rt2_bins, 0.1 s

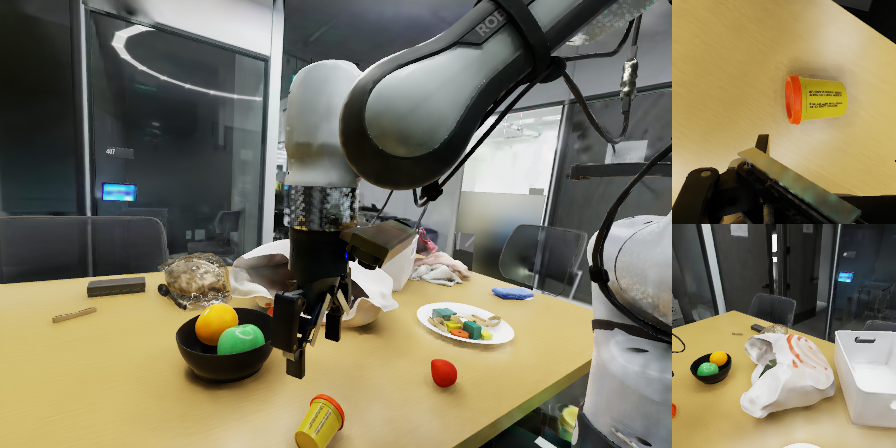R 326 208 117, -2 -3 -100, -22 98 -2, 88. Camera 94 477 339, 62 -77 -13, -77 -63 8

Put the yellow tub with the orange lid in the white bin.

0 126 128 127 128 128 128 0
